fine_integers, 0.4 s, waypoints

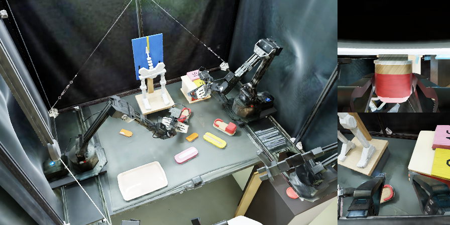R 157 -199 136, 75 43 -51, 38 -90 -20, 49. L 72 -97 36, 61 -71 -34, 76 65 0, 49. Camera -826 349 1153, 63 -26 -73, -38 -92 0
15679,-19922,13552,-24276,-3539,-13009,4881,7178,-9734,3575,8144,17779,-5756,4949

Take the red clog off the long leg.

14847,-24770,10297,-27214,-1539,-12332,4934,7171,-9820,3574,8130,17772,-5767,3014
